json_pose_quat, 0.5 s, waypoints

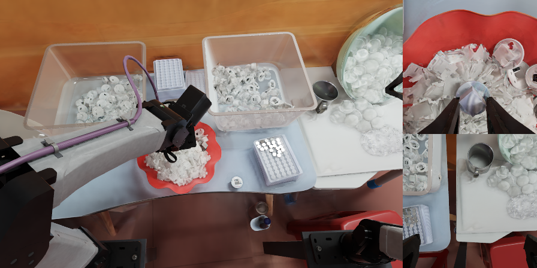R 274 -353 314, 47 0 -88, 2 -100 1, 90. L 289 127 79, 36 5 -93, 12 -99 -1, 23. Camera 23 78 652, 44 -4 -90, -4 -100 2
{"right": {"position": [0.274, -0.353, 0.314], "rotation": [0.004, 0.970, 0.012, 0.243], "gripper": 0.090}, "left": {"position": [0.289, 0.127, 0.079], "rotation": [0.014, -0.981, -0.061, -0.184], "gripper": 0.023}}

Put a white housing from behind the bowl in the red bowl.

{"left": {"position": [0.283, 0.127, 0.074], "rotation": [0.008, -0.977, -0.070, -0.200], "gripper": 0.018}}
